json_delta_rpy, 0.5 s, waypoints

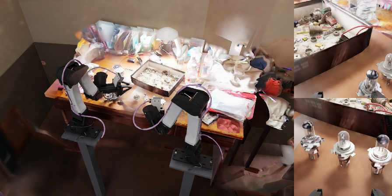R 219 -47 101, 92 27 -26, 28 -96 0, 31. L 315 148 130, 64 -75 -18, -76 -65 1, 31. Camera -674 -285 1038, 69 22 -68, 30 -95 0

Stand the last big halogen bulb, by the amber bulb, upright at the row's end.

{"right": {"position": {"x": -7.7, "y": -9.2, "z": 0.8}, "rotation": {"roll": -1.3, "pitch": -0.4, "yaw": -1.3}, "grip": 0.35}, "left": {"position": {"x": -0.2, "y": 0.0, "z": -0.1}, "grip": 0.36}}
